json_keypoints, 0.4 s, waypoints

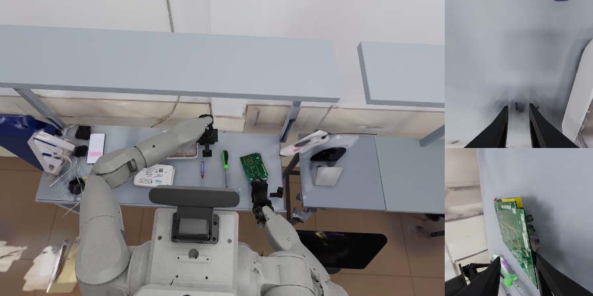R 410 -209 54, 83 9 -56, -55 -7 -83, 38. L 600 31 15, 1 0 -100, -10 99 0, 22. Camera 13 -48 1372, 38 0 -92, 5 -100 2
{"right": {"points": [310.9, -219.6, 120.5, 426.0, -207.4, 77.7, 394.0, -211.3, 29.7]}, "left": {"points": [598.6, 31.3, 135.4, 597.5, 52.0, 15.3, 601.8, 10.1, 15.4]}}

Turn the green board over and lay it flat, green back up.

{"right": {"points": [290.5, -220.3, 102.1, 408.7, -208.7, 63.0, 369.5, -212.6, 5.5]}, "left": {"points": [598.9, 30.9, 131.9, 597.4, 51.8, 11.9, 601.6, 10.2, 11.9]}}
